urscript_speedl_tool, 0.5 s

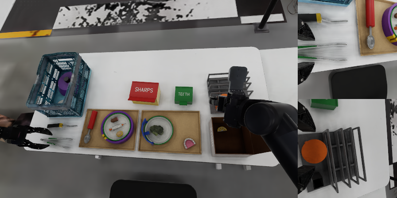R 199 745 311, 12 87 48, 98 -2 -21, 67. L -627 810 188, 48 88 0, -15 8 -99, 44. Camera 858, -15 90 41, 99 16 0

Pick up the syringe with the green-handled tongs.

speedl(in_tool([0.016, -0.107, -0.070, 0.04, 0.32, -0.57]), a=5) # right
rq_move(145) # right
speedl(in_tool([-0.025, 0.001, 0.040, -0.01, 0.00, 0.02]), a=5) # left
rq_move(194) # left
